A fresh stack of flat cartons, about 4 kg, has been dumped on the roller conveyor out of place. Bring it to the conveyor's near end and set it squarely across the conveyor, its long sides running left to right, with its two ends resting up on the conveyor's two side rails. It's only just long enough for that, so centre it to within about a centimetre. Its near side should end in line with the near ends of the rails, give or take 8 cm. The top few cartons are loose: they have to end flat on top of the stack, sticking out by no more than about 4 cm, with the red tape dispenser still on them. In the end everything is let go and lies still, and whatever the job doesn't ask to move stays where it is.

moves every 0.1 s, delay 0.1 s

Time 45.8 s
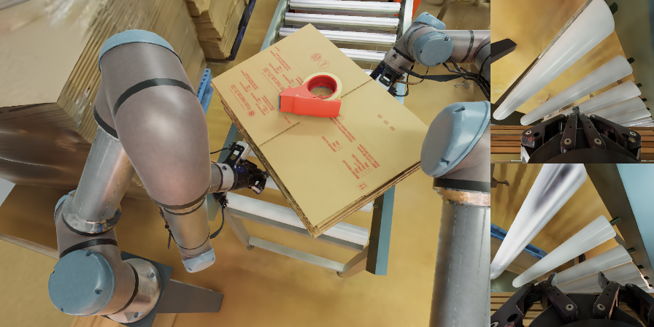C561 R559702393444577470550502413087 L489703342559572536450498586000

R491500493499493500500 L509497479500493498500
R490501493499492500500 L510497478500493498500
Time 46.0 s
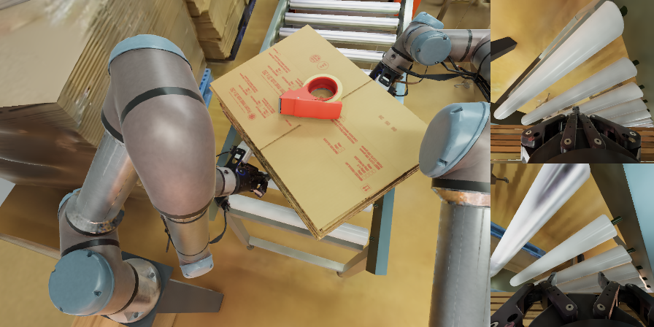C561 R559702392444577468552502414087 L490703340558572537448498585000

R490501493499492500500 L510497478500493498500
R491501494499494500500 L508496482501494498500
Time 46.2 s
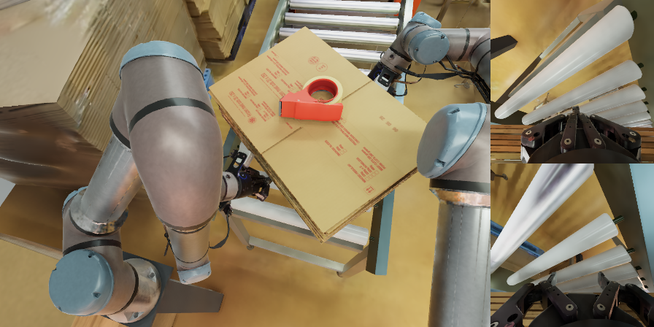C561 R558702392445577467554502416087 L491703337557572538446499584000

R490501494499494500500 L508496482501494498500
R490500493499494500500 L507496482501494498500
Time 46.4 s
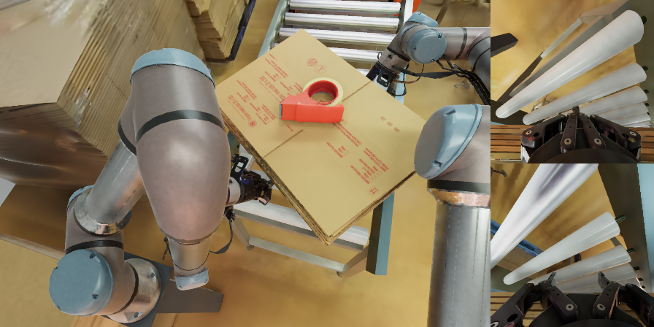C561 R557702391447577465557502418087 L492703334556572540443499582000

R489500493500493500500 L508496480501493499500
R488500492500492500500 L508497479500493499500
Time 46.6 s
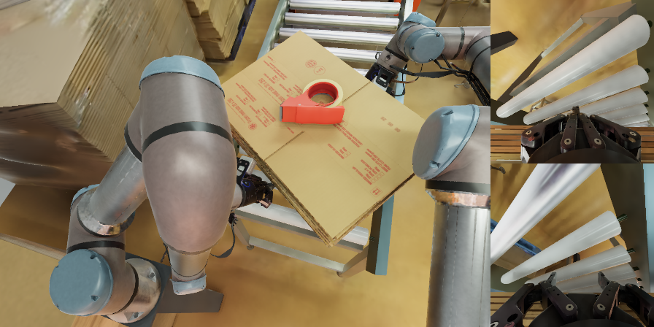C561 R557702390448577463559501419087 L492703332555572542441499581000

R487500492500492500500 L508497478500492499500
R487501492499492500500 L508497478500492499500
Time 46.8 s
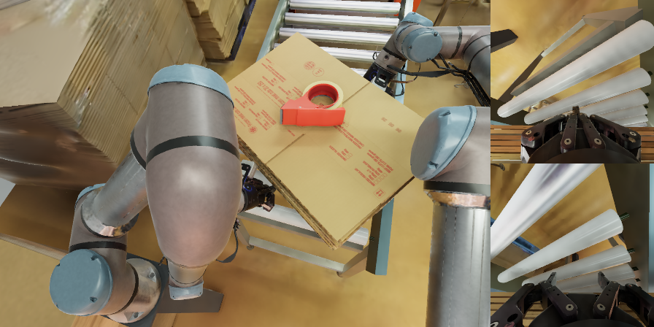C561 R555702389449577462561502421087 L493703329554572543438499579000

R487501492499492500500 L508496479500492498500
R486501491499492500500 L508497478500492498500
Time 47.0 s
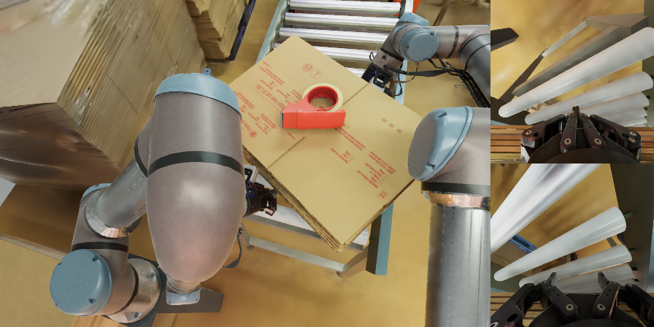C561 R555702389450577460563501423087 L494703327553572545436499577000

R485501491499492501500 L507497478500492498500
R485501490499492501500 L507497478501492498500
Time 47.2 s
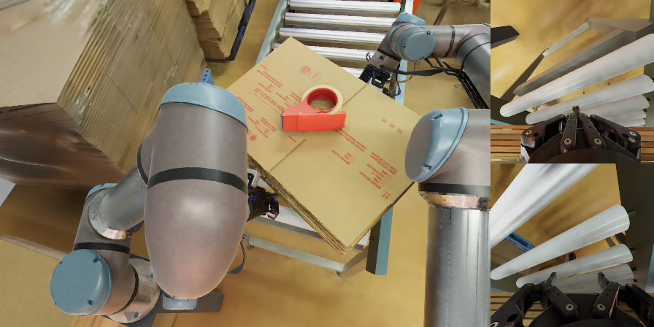C561 R553702388451577459566501425087 L495703324551572546434499575000

R484501490499492500500 L507497478501492499500
R485500491499492500500 L507496480501493499500
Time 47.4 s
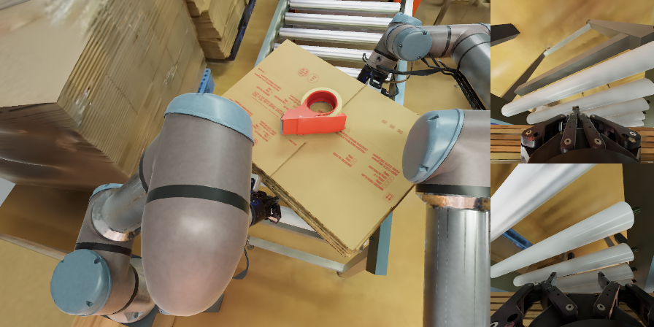C561 R552702387453577457569501427087 L496703320550572548431499572000

R484500491499492500500 L506496480501492499500
R483500490499492500500 L506496480500492498500
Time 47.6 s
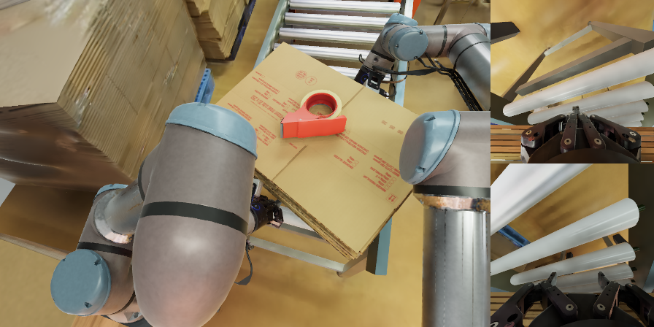C561 R551702386454577456570501429087 L496703318548572549429499571000

R482501490499492500500 L506497479500492498500
R482501489499492500500 L506497478500492498500
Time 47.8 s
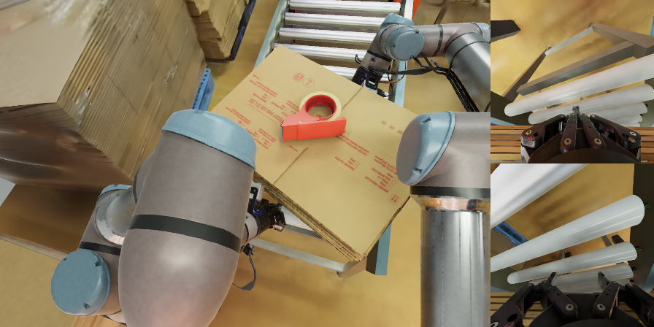C561 R549702385456577454573501431087 L497703316547572551427499568000

R481501489499491500500 L506497478500491499500
R483501490499492500500 L505497482501493499500
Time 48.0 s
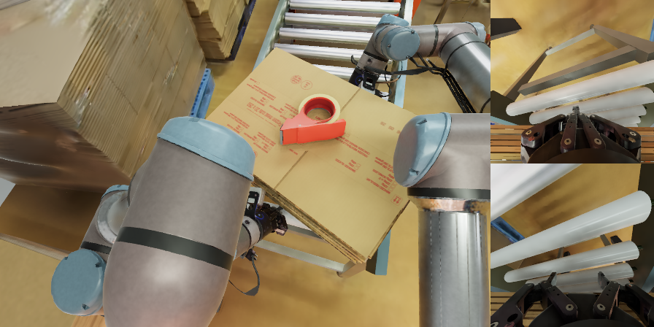C561 R547703384457577452575501434087 L497704313545572552425500566000

R482501490499492500500 L505497482501492499500
R482501489499492500500 L505497481501492499500
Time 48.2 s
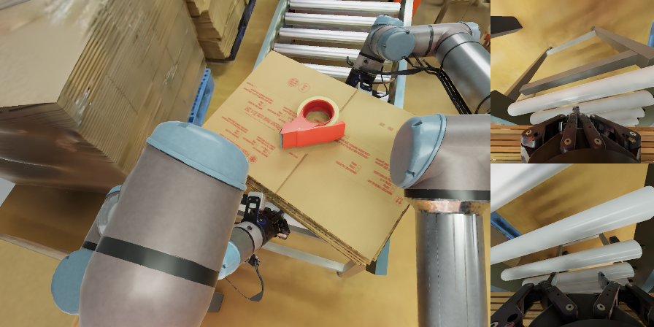C561 R546703383459577451577501436087 L498704311544572554423499564000

R480501488499492500500 L505497480501492498500
R479501487499491500500 L505497478500491498500
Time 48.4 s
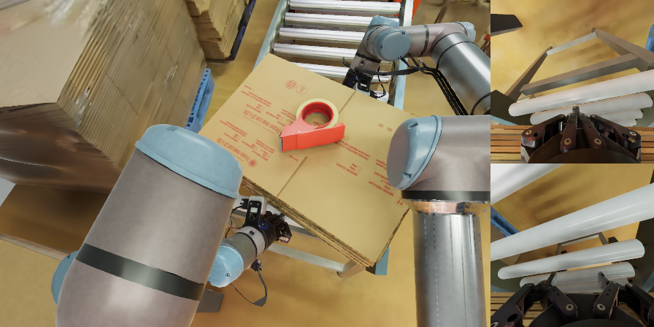C561 R544703382461577450579500439087 L498704308542572555421499561000

R478501487499491500500 L505497478500491498500
R482501489499493500500 L505497483500493498500
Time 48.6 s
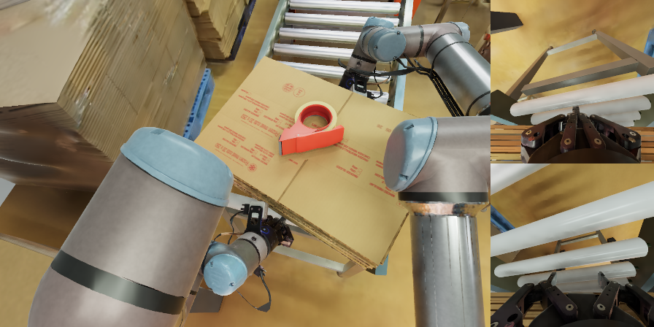C561 R541703381463577448582500442087 L499704305540572557418500557000

R481501489499493500500 L504497483501493499500
R480501488499493500500 L504497483501493499500
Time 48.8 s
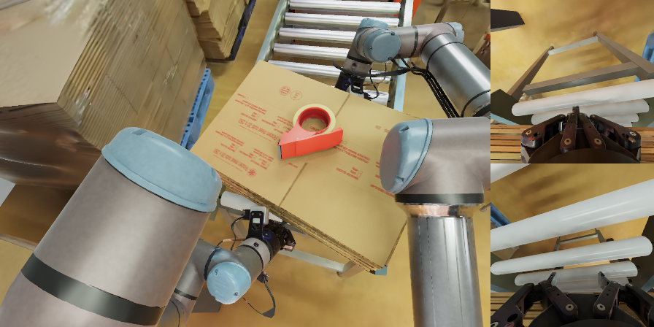C561 R539703380464577447583500445087 L499704302538572558417500555000

R478501487499492500500 L504497482501493499500
R477501487499491500500 L504497480501492499500
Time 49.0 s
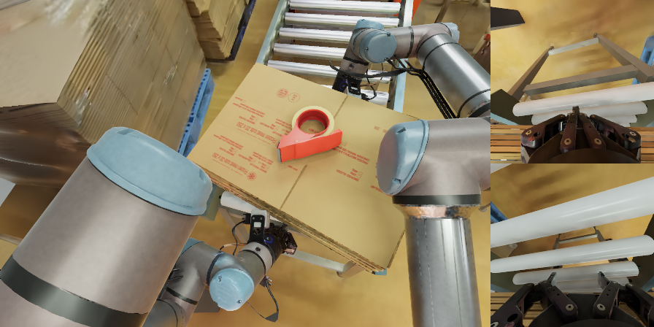C561 R538703379466577446584500446087 L499704301537572559415500553000

R476501486499491500500 L504497480500492499500
R480501488499493500500 L503496484500493499500
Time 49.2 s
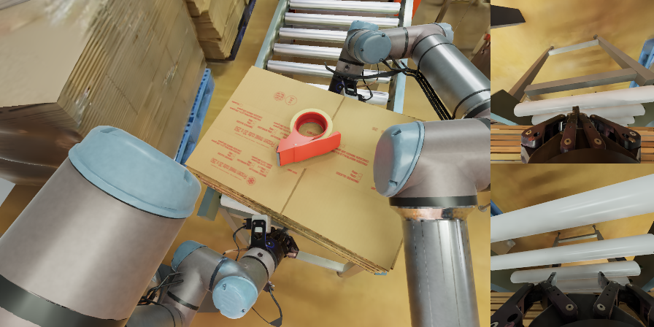C561 R535703378468577445586500449087 L499704298535572560414500550000

R479501488499493500500 L503497485500493499500
R479501488499493500500 L502498485500493499500
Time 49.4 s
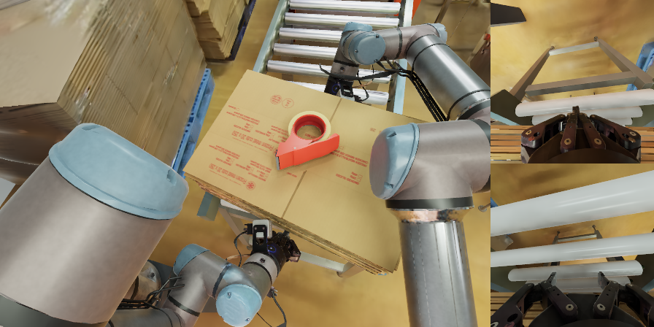C561 R533703377469577444588500452087 L500704296533572561412500548000

R477501487499493500500 L502499484500493499500
R476502486499492500500 L502499483501493499500
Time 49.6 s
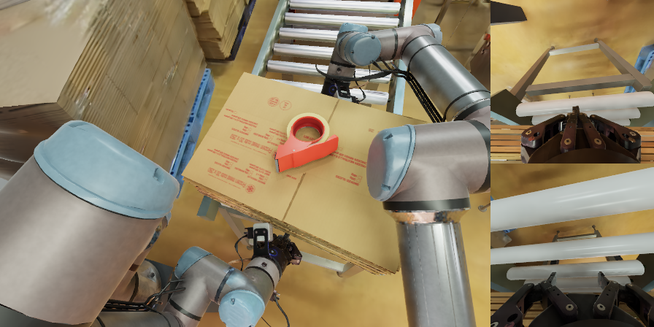C561 R531703376471577443589500454087 L500704294531572562411500545000

R475502485499492500500 L502499483501493499500
R477502486499493500500 L501499484501493499500
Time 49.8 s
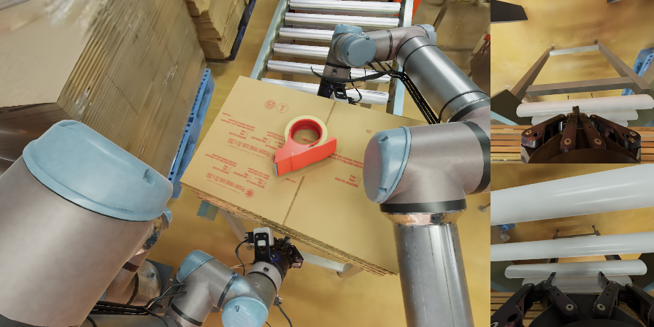C561 R528703374473577442591500458087 L500704291529572563409500542000

R477504486499493500500 L501501485500493499500
R477506486499493500500 L501502485500493499500
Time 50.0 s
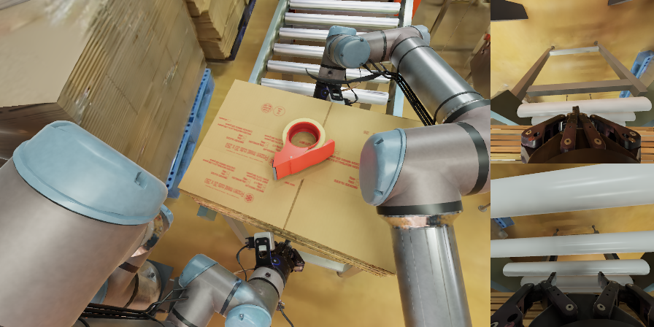C561 R526704373475577442592500460087 L500705289527572564408500539000

R477508486498493500500 L501504486500493499500
R478509486498493500500 L500505486500494499500
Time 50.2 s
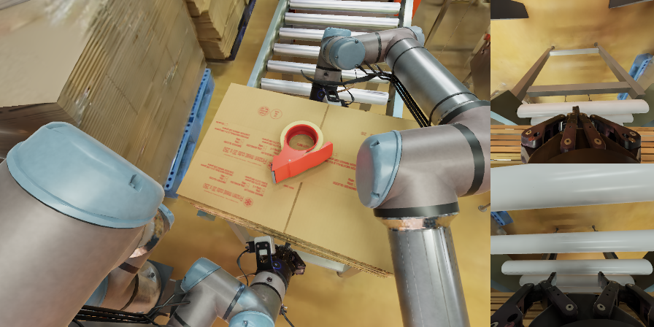C561 R524704372476577441593500462087 L500705288526572564407500537000

R480509487498494500500 L500505488500495499500
R481508488499495500500 L500506490501495499500
